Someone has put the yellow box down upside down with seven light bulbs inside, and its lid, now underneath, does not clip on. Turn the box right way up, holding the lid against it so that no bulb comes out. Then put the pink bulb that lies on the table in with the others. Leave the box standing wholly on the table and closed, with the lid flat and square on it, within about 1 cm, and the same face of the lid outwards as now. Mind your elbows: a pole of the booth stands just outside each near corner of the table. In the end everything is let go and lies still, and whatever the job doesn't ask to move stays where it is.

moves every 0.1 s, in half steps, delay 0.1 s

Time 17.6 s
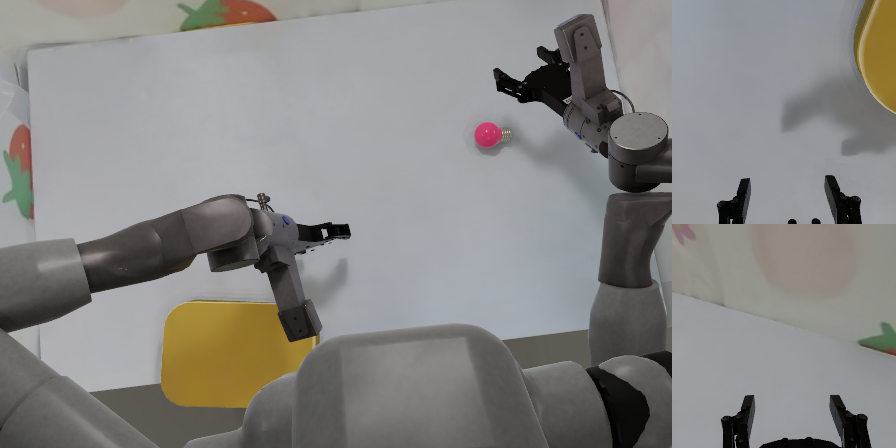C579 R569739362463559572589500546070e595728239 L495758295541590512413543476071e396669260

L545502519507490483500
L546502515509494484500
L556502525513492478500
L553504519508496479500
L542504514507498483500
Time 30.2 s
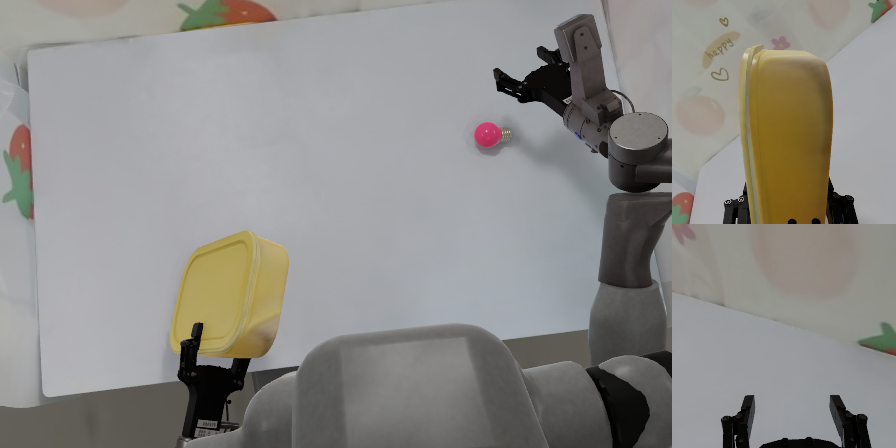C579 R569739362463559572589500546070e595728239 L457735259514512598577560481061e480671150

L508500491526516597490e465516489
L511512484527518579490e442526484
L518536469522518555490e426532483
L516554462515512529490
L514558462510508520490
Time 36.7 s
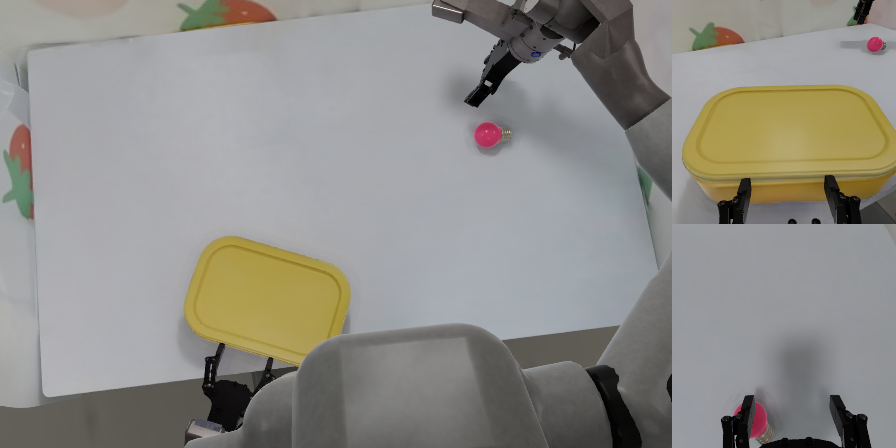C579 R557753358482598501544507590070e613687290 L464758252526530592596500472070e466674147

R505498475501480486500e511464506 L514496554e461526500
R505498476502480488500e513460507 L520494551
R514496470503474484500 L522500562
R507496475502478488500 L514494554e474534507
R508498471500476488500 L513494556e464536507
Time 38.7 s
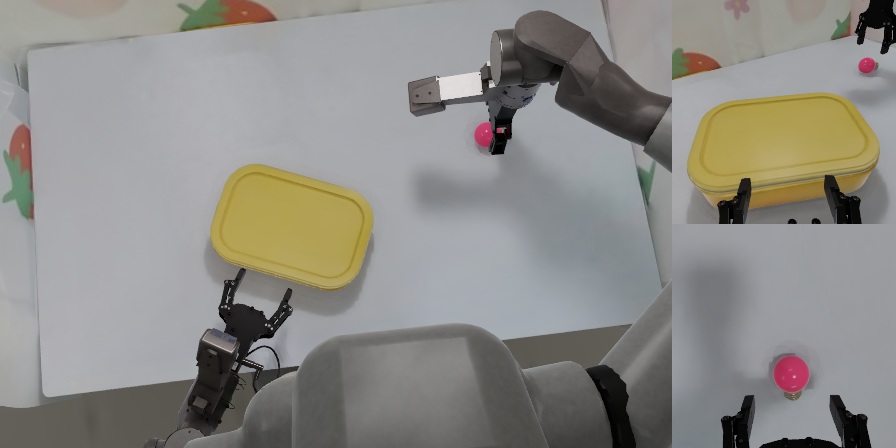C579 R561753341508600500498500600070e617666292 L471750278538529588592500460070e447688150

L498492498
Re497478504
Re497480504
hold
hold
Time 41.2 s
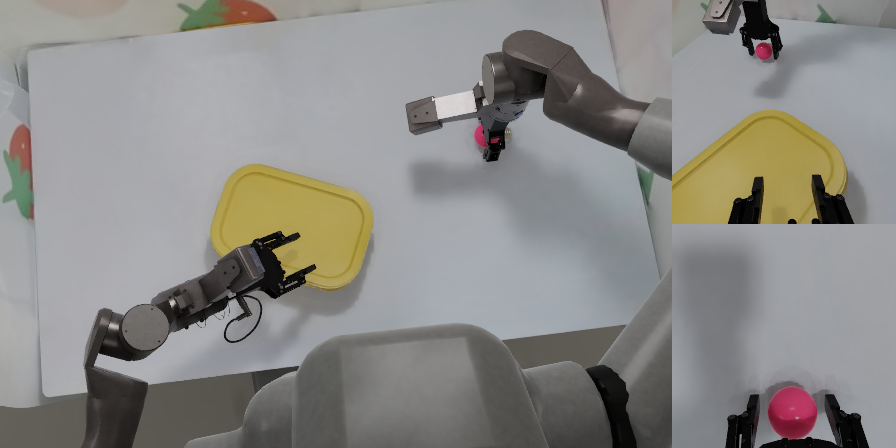C579 R562768341507600500491501600061e614668295 L487747289580548537540504408046e413710185

L531494518498534518500
L531496516498532518500
L532496514498530520500
L532496514498530522500
L534494513498530522500e479494618
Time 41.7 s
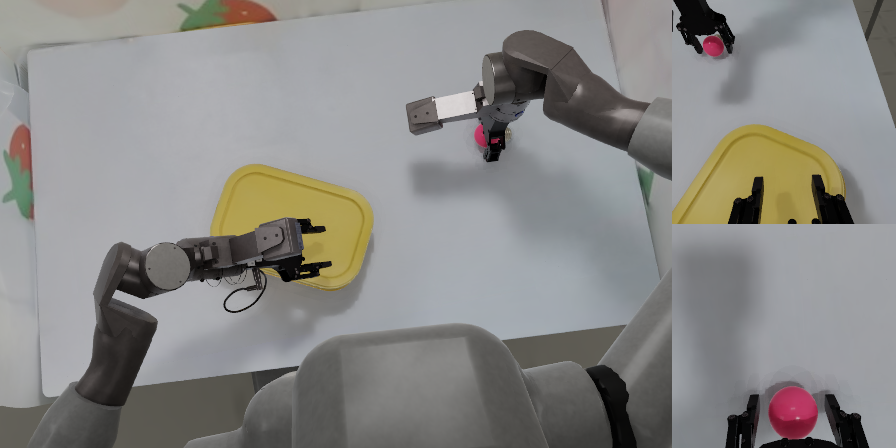C579 R562768341507600500491501600061e614668295 L494747290578561514515504401046e407715207

L534494513499528524500e478482620
L529498510500526529500
L531496510502524529500
L533494509502524529500e507468618
L531496508502524529500e509454620
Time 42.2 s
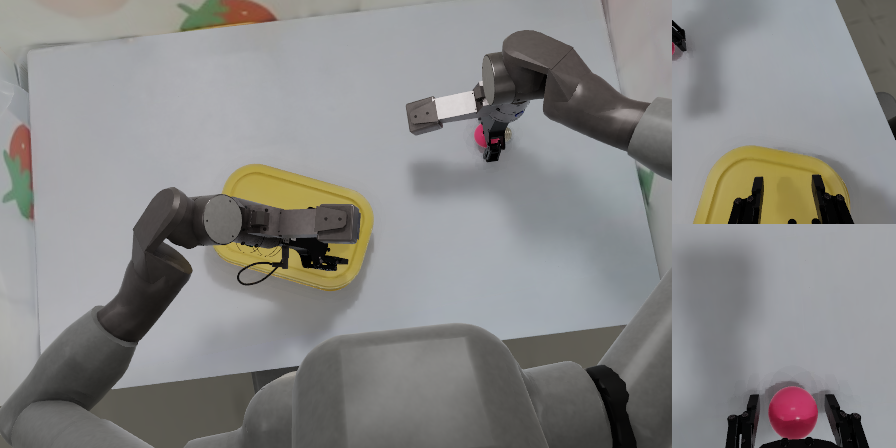C579 R562768341507600500491501600061e614668295 L503747291562579495489502401046e407712236

L525498507504520529500
L523498507505516525500
L522498504504514521500
L509500506504508513500
L507500504504506511500
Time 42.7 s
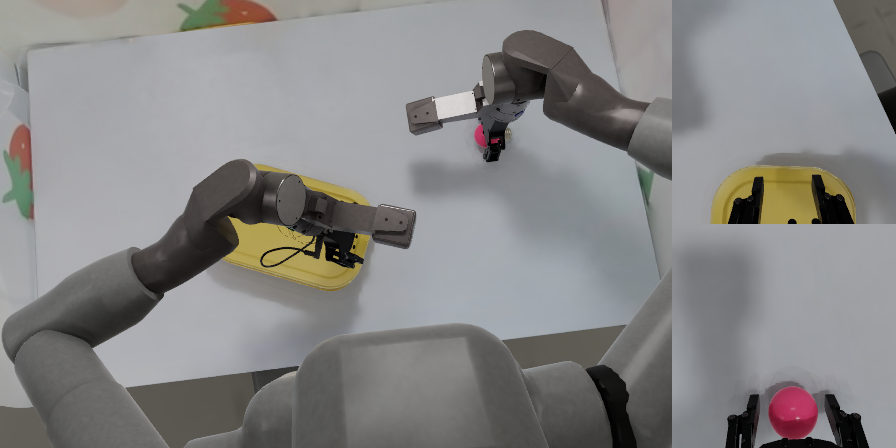C579 R562768341507600500491501600061e614668295 L508747292545589490477500403046e410703256

L510500502504506513500e507456546
Re497490504 L514498501505508515500e513448556
Re497490504 L509500506507508518500
L509500504504508513500
L505500505503504507500
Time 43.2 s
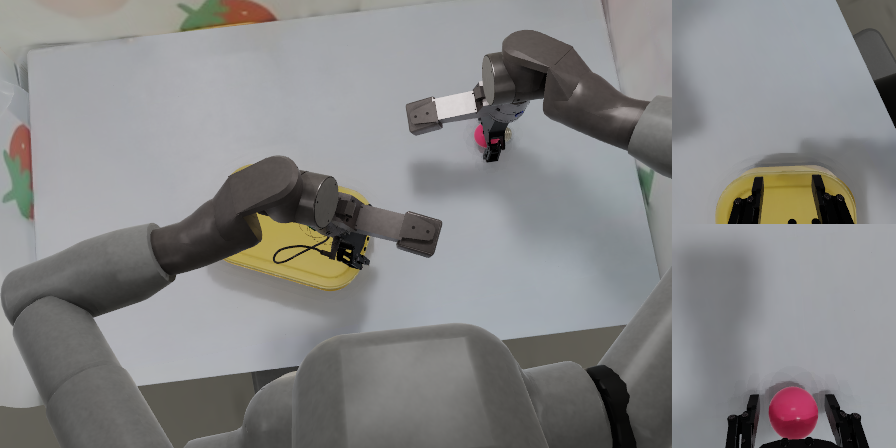C579 R562768341507600500491501600061e614667295 L510746291534593489471500404046e413695266

L499502506e498482510
L499502504e495486505
L497500505
L499500504
hold
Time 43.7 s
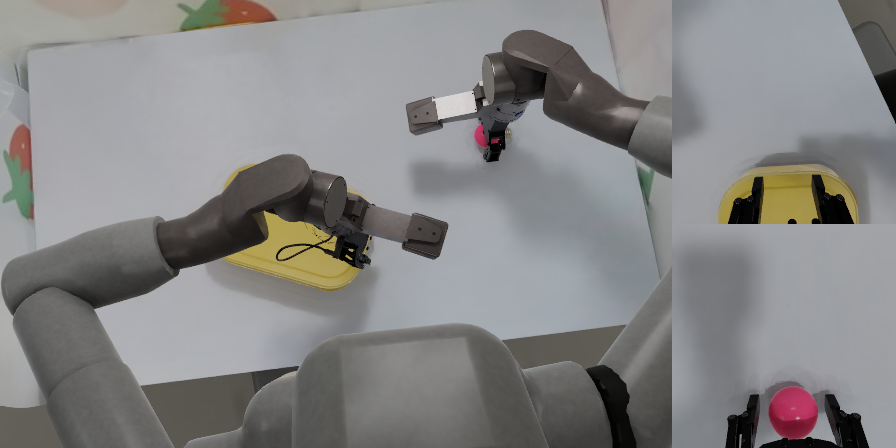C579 R562768341507600500491501600061e614667295 L511747291532594490470500405046e414693269

hold
hold
hold
R500500500500500500467 L511514498
R500500500500500500467 L522528494
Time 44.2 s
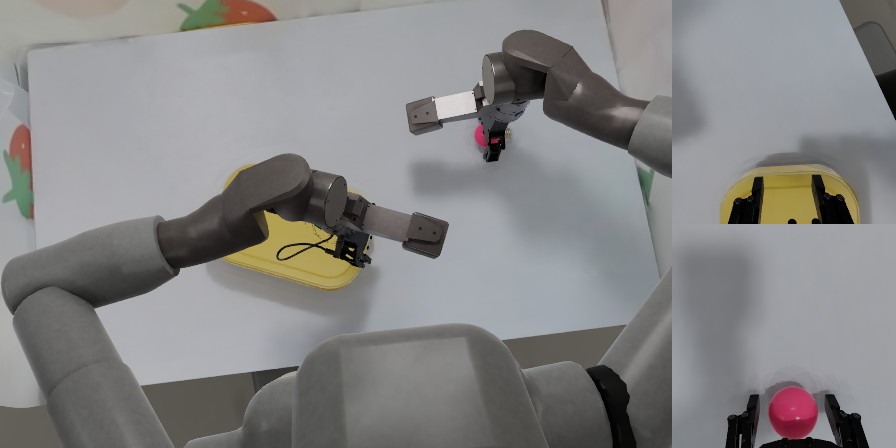C579 R562768341507600500491501600050e614667295 L511747292532594491471501404046e415693269

R500500500500500500478 L520542490
R500500500500500500486 L512546490e504500503
R500500500500500500486 L503536495e495484507
R500500500500500500486 L494522501
L489508506
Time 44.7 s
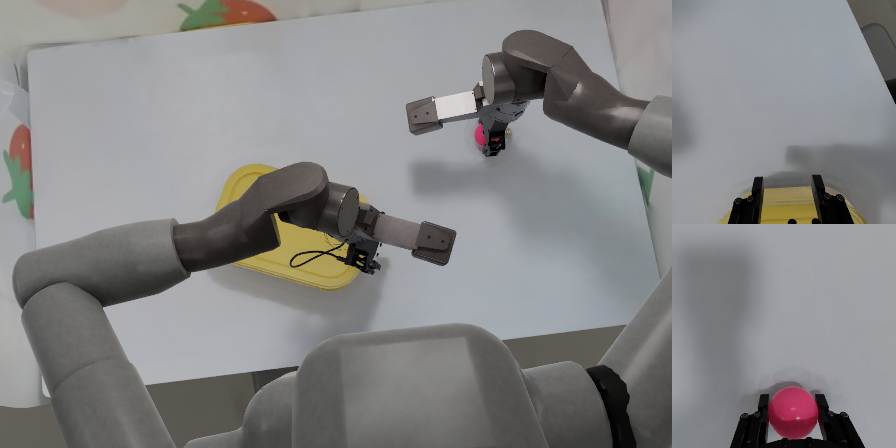C579 R562768341507600500491501600042e614667295 L515755290532594490470500404046e416693270

L487502504
L485500503e483474503
L485500503e483470505
R498486500 L476500509
R496470499 L474500507
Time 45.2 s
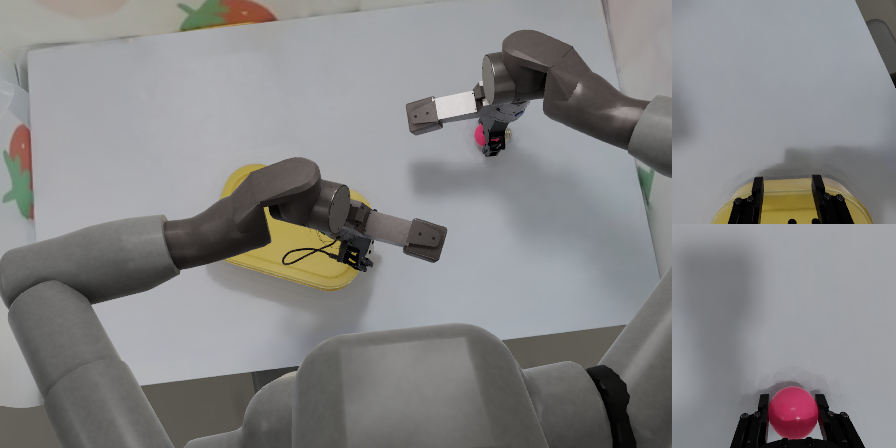C579 R562768341507600500491501600042e614666295 L511756292532594490471500404046e413689270

R491446496 L468502506
R489432496 L466504507
R490442498 L472504507e477476491
R495470503 L464502509e474472489
R502492502 L448502516
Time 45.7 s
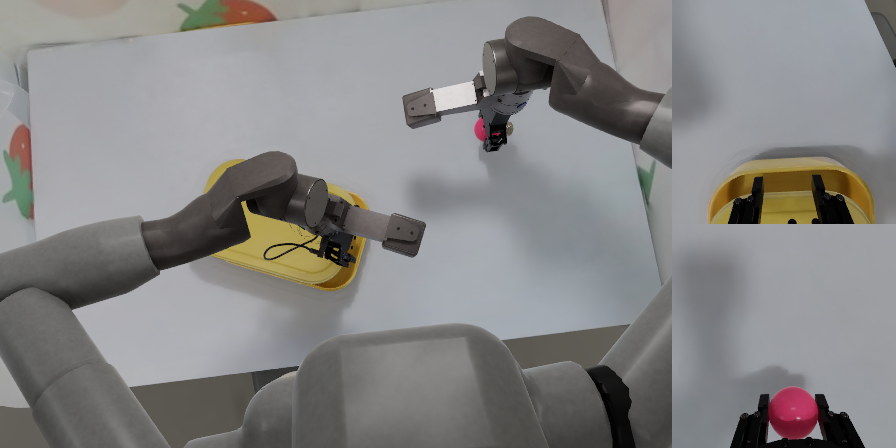C579 R560756340507600500491501600042e615662295 L504757293533594490470500404046e408686267

L440502517
Re498484502 L440500517
Re497482504 L446500516
L452500515
L465500511e482474490
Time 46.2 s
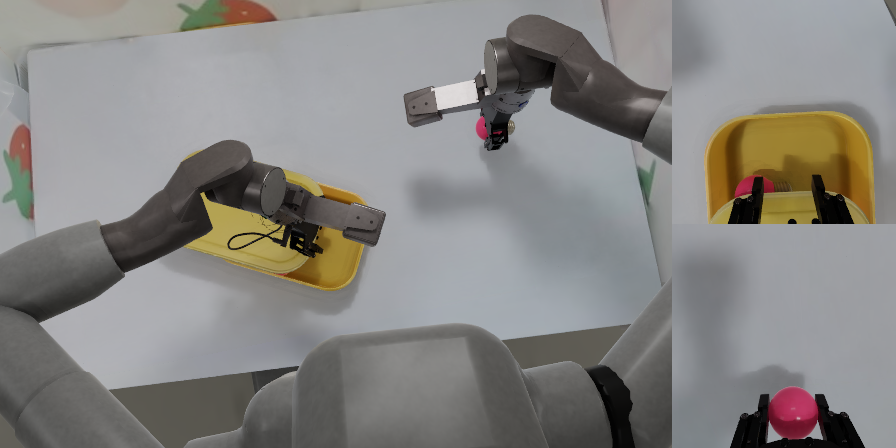C579 R560756340507600500491500600042e615660295 L491757297532594490470500405046e401681262

L474500509e487474495
L491486504
L504470499
L509474498
L504476499
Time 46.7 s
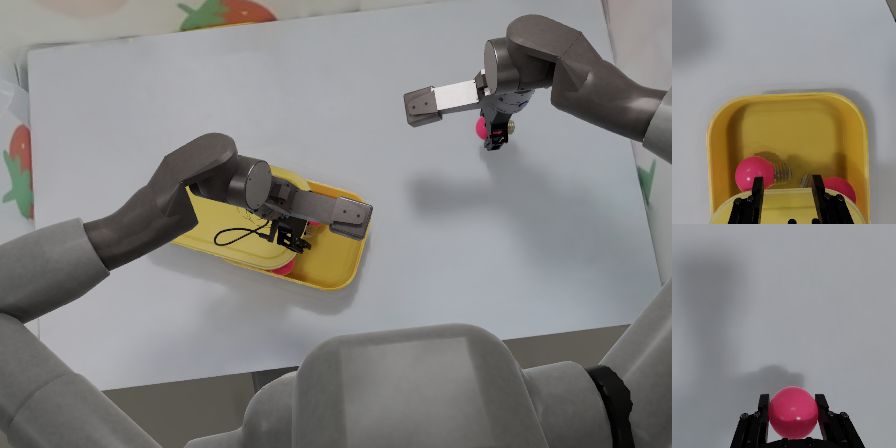C579 R560756340507600500491501600042e615659295 L488754298532594490471500404046e399677261

Re495486503 L500476498e495474503
Re495486503 L500472502e495468503
L495478503
L498482500
L498484498
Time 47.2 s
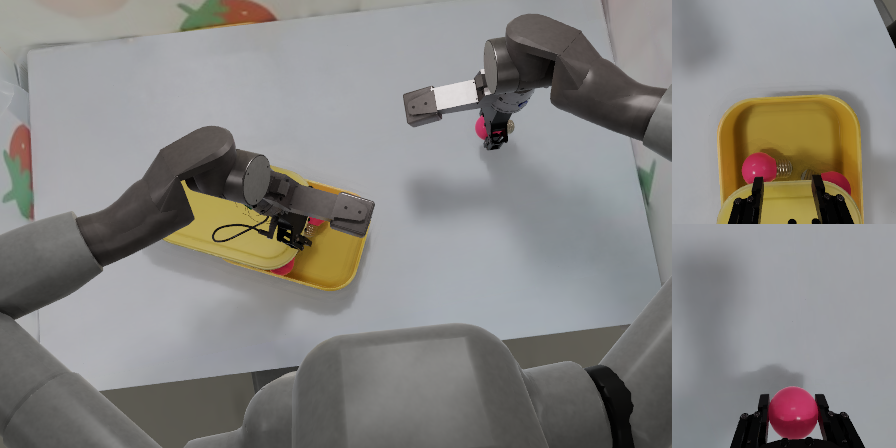C579 R560756340507600500491500600042e614658295 L488748298532594490471500404046e398672262

L498484500
L498484500e498476502
L500486500e498474502
L498492502
hold
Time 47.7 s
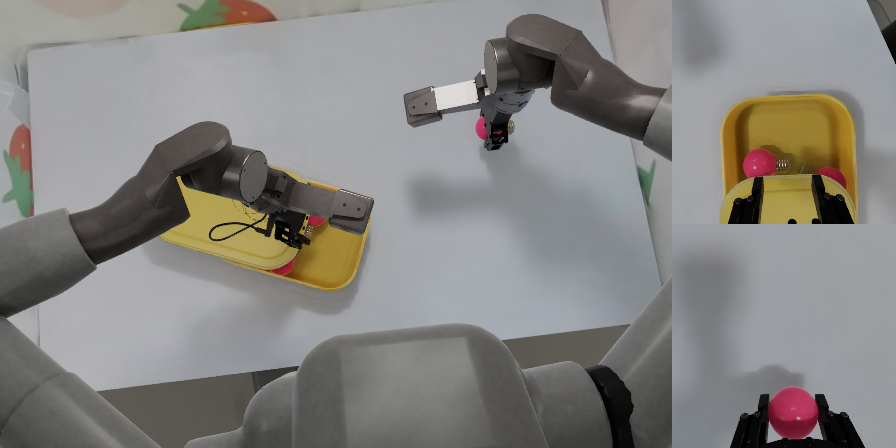C579 R560756340507600500491501600042e614658295 L488745298532594490471500404046e398669262

L503498496
L503498496
hold
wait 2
R480494486501502506490 L478500506
R460488474501506515490 L457500512
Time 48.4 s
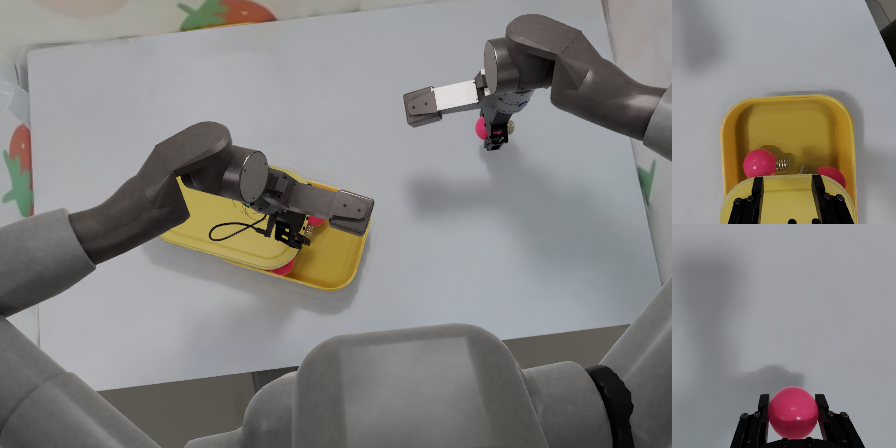C579 R559756339506600500491500600042e615658295 L488745298532594490470500405046e397668261

R449486461498508518490 L436502522501498504500
R445486458498510518490 L432502525
R453488462499508516490 L440502523501498504500
R451488462499508516490 L438502522501498504500e485472481
R447488459496512518490 L434500524503498505500e486470479
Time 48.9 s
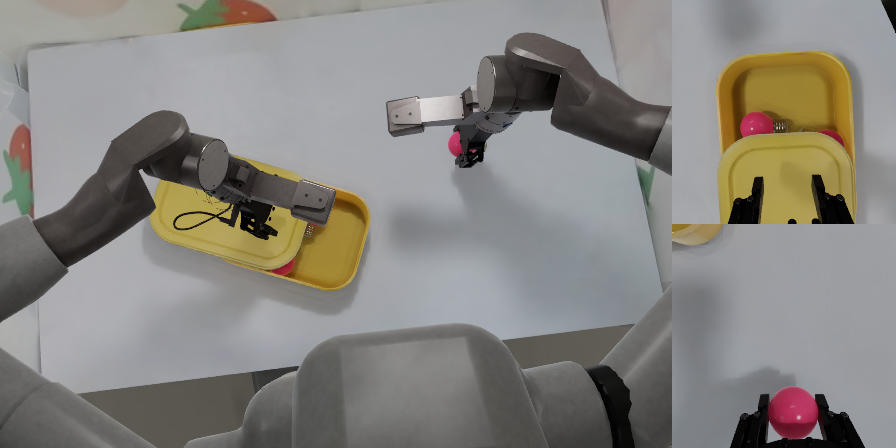C579 R546752331492600500499500600042e618661292 L474745302531595490469500405046e393665256

R442488454496510518490 L423500528503498507500
R467494471498506510490 L452500517
R465496469498506510490 L454502517501498504500
R452496464500510512490 L441502519501498506500
R440496451499508514490 L424502524503496507500e491476482
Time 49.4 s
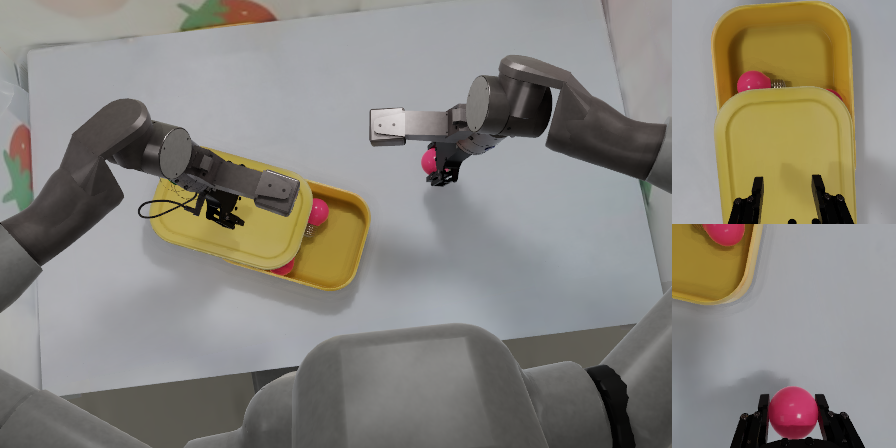C579 R535750323480598500507501600042e619666291 L461745306527596491469500405046e390661252

R464498466498504508490 L454500517e496474491
R464500466498504508490 L452498517501498504500
R452500464500508510490 L441500519501500506500
R439502449500508510490e484532509 L424500524503498507500
R462502466499504506490e486510509 L452500515
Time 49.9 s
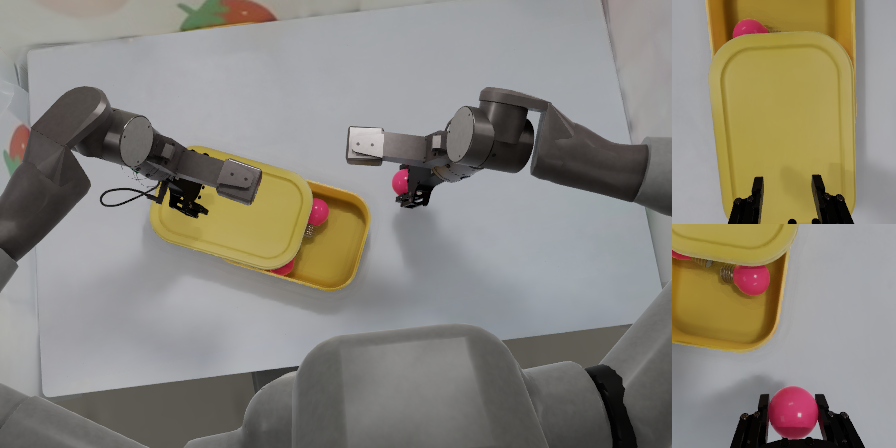C579 R521749313470595503515501599042e617674291 L446745311523597493469500405046e389657249

R462502466499506506490 L452500515501498504500e499482496
R452500466503514507490 L441502519501500506500e500478498
R437502447500512508490 L425500526502498509500
R461502462499506506490e479512512 L452500515501498506500
R460502464499508506490e478500518 L453508513501498504500
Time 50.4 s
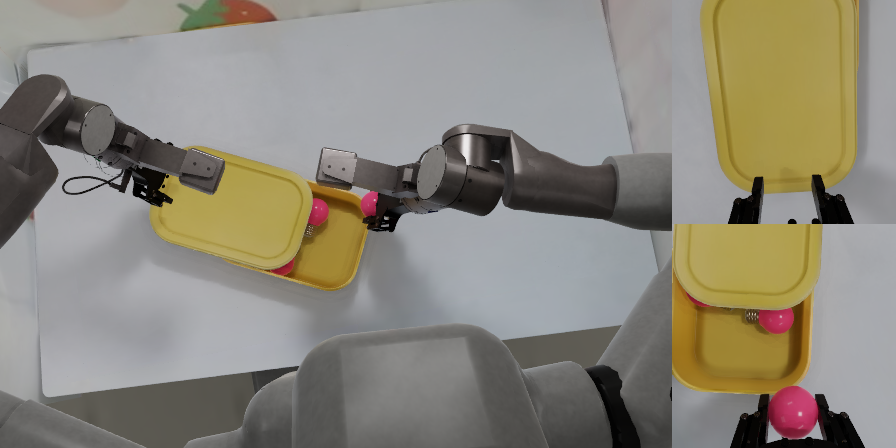C579 R511749305466594507523501597042e612682293 L434745314519598494469500405046e388655247

R455500469505514505490 L442516517503498507500
R438498451502514509490 L427520520502496509500e504488503
R461502462499508504490 L455514509e505482507
R462508464501508504490e461504523 L474532507
R452512464503514505490e448512524 L487558506
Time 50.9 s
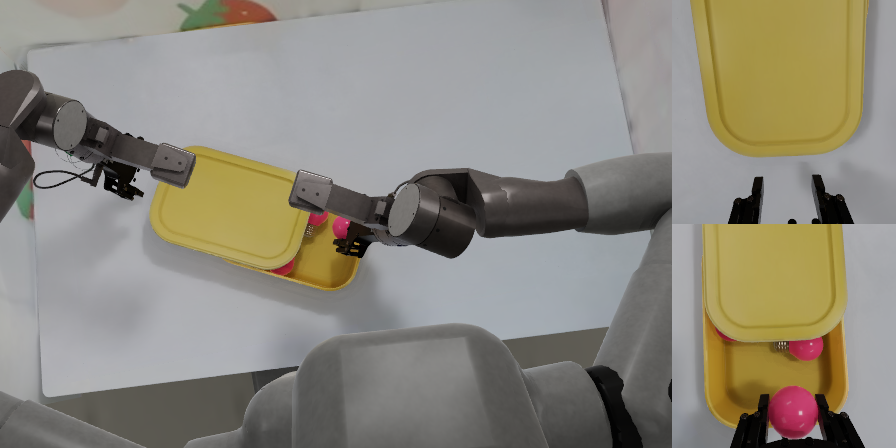C579 R500749298462592513535501594042e604686297 L423748318515599496470501405046e389653247

R453512458503510505490 L486568499499500504500
R473528474 L491540494
R493542486 L496514497
R503546496 L496504499
R503536496 L496502499
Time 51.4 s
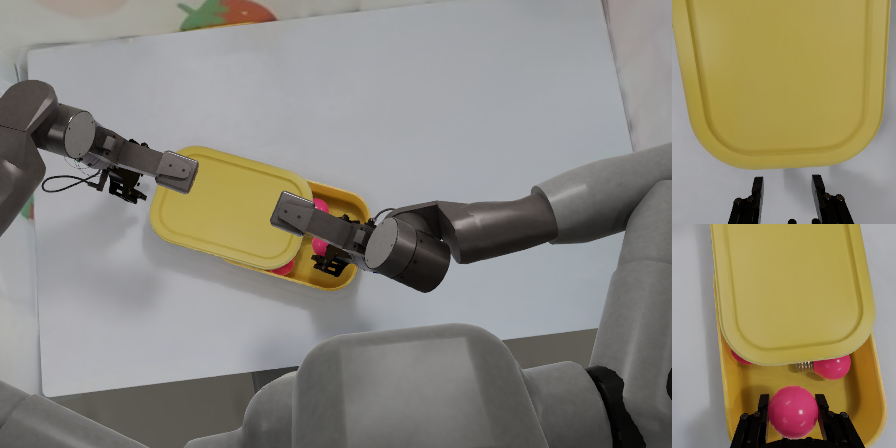C579 R493756293461590518540500592042e596691299 L422757318514599496470501405046e390655250

R503526496 L496502499e505488507
R500520498 L496502499e505488507
R500518500
R500518500
R500516498
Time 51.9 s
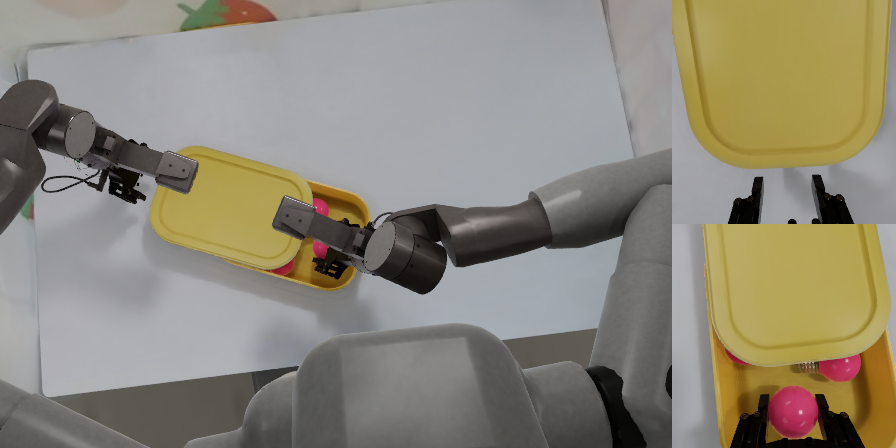C579 R493761293461590517540500592042e596693298 L421757318514599496470500405046e390654251

R500516498
R500516498
R500512498
R500506498
hold
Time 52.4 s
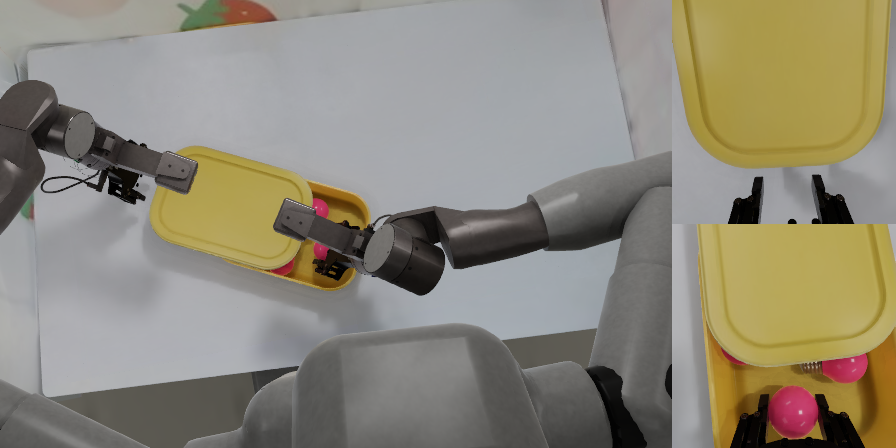C579 R493764292461590517540500592042e596694297 L421758318514599496470500405046e390654251

hold
hold
R500502500500500500514
R500502500500500500510
R500500500500500500508
hold
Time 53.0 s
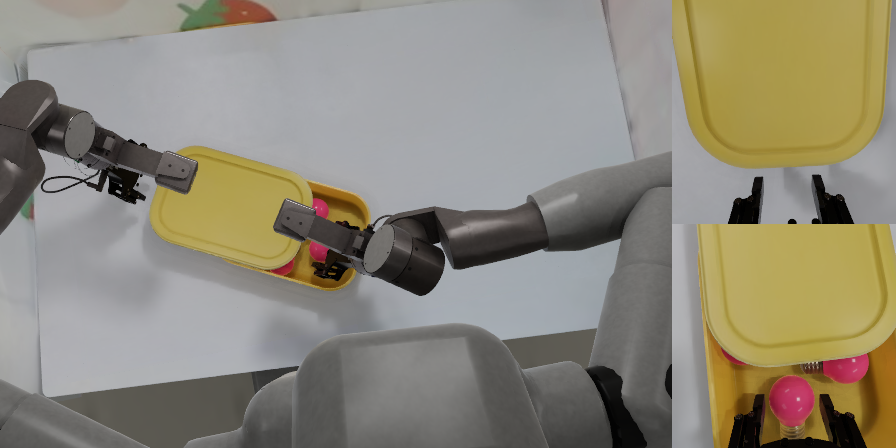C579 R493764292461590517540500592051e596694297 L421758318514599496470500405046e390654251

hold
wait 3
R500470500
R500442500
R497424505
R498424508
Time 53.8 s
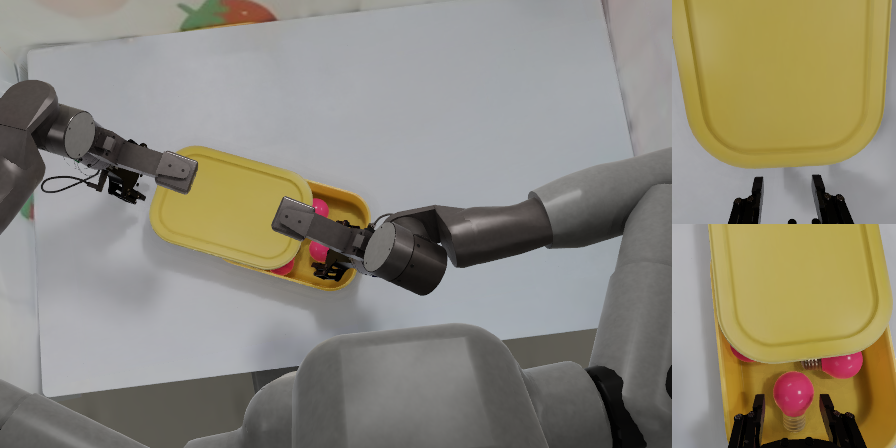C579 R494758292461591516540501592051e596692298 L421758318514599496470500405046e390654251

R498452508
R499480506
hold
hold
hold
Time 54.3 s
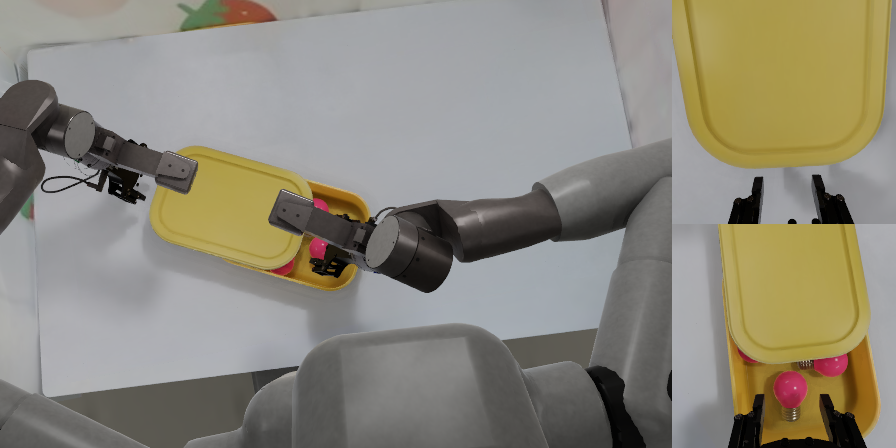C579 R493750292461590517540500592051e597688300 L421758318514599496470500405046e390654251

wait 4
R516496509498496498500 L507500497
R533494519499492496500 L513500494
R550488534499492494500 L518500493
R562484539499488494500 L516500493
R541488531501494496500 L511500496
R543490529501494494500e534452493 L513500496
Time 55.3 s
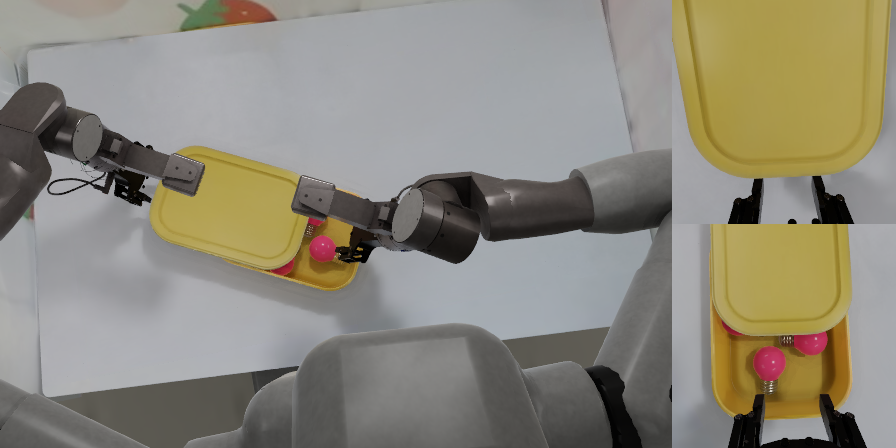C579 R503748297464592512532500595051e606682297 L424758317514599496470500405046e390654251

R553488529497488493500e541440488 L517502497
R559486540502490492500 L519502498498504500500
R559486542502490492500 L523500496
R562486537499488494500 L527502495500504500500
R558488538499492494500e533446478 L528502493
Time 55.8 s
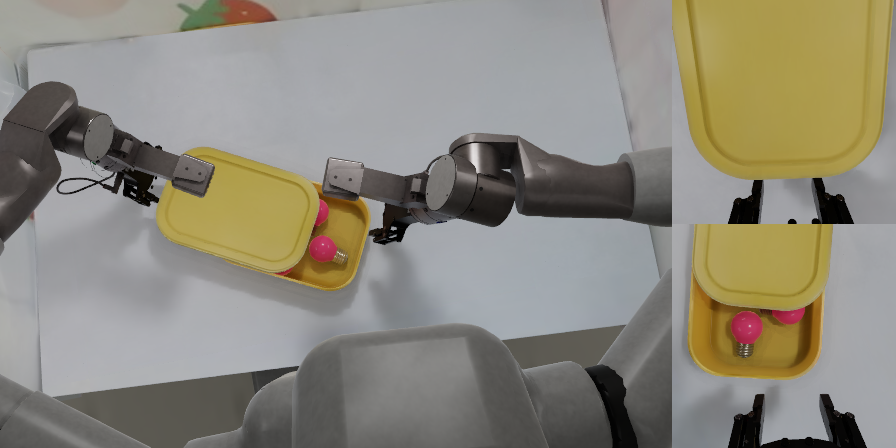C579 R516745303467594506521501598051e615672293 L427758317514599495469500405046e391654252

R532494523e514454493 L537504489
R511496515 L544504486500502500500
R501498504 L551504482
L549502477498500498500
Re495474505 L548502475498496498500
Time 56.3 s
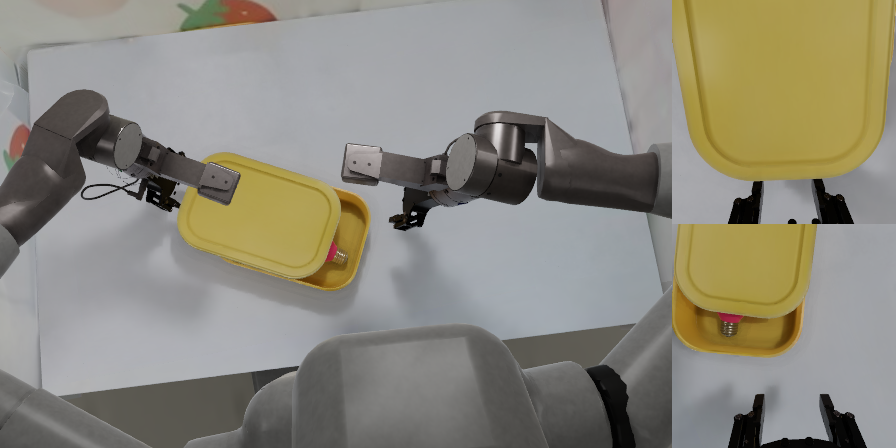C579 R522743307470595506519500598051e619665291 L436758315513599496468500405046e392653254

Re495468507 L548504475500494500500
R501498504 L543504478
L540502482
L531502488
Re495470505 L525502489
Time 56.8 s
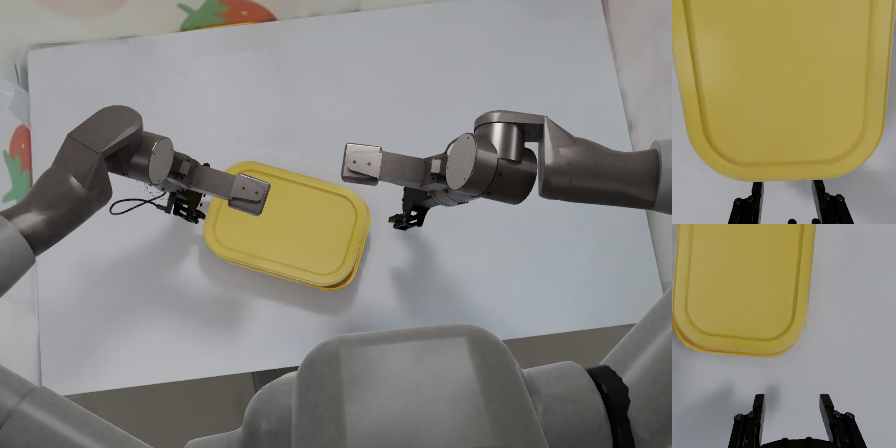C579 R521743307470595506519500598051e618662292 L446758310514599496471501404046e392653254

Re493466507 L503494495
R503500505 L485486501
L472462509
L467444512
Re493474505 L471440515
